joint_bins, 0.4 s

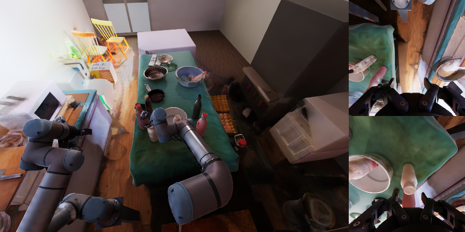R joints 101 -95 116 -140 -81 -15, 495 -27 253, 44 25 -86, -49 87 0, 72. L joints 73 -126 112 -102 -82 -16, 371 368 399, 46 0 -89, -3 100 -1, 88. Camera -129 -112 1110, 62 -9 -78, -14 -99 0

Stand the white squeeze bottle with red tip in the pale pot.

128 133 130 121 128 128 210 128 128 128 128 128 128 255
